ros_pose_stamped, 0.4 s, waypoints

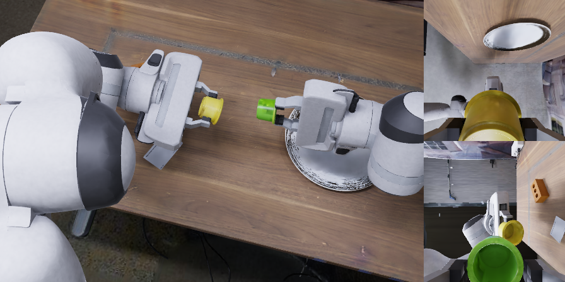R 489 34 261, -3 100 -9, -2 -9 -100, 49. L 489 173 215, 1 -100 -9, 100 1 2, 45. Camera 76 66 1042, 38 9 -92, 24 -97 0
right_pose: {position: {x: 0.4894, y: 0.0341, z: 0.2611}, orientation: {x: -0.739, y: -0.002, z: 0.018, w: 0.673}}
right_gripper: {position: 0.0491}
left_pose: {position: {x: 0.4888, y: 0.1728, z: 0.2152}, orientation: {x: 0.526, y: 0.520, z: -0.470, w: 0.483}}
left_gripper: {position: 0.0448}

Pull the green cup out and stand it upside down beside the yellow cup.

right_pose: {position: {x: 0.4923, y: 0.0351, z: 0.2544}, orientation: {x: -0.696, y: -0.002, z: 0.006, w: 0.718}}
right_gripper: {position: 0.0476}
left_pose: {position: {x: 0.4845, y: 0.1850, z: 0.1821}, orientation: {x: 0.599, y: 0.602, z: -0.373, w: 0.374}}
left_gripper: {position: 0.0417}
